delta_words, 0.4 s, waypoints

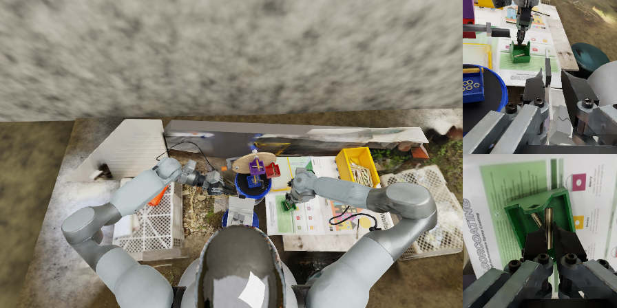R 277 1219 328, 0 100 0, 100 0 -6, 7. L -2 1041 328, 89 41 -20, -12 -21 -97, 17. Camera 1267, -1 90 44, 100 2 0

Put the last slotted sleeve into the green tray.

R down 18 near 2 tipaway 0 close 7 L left 1 up 1 away 1 tipaway 0 open 1
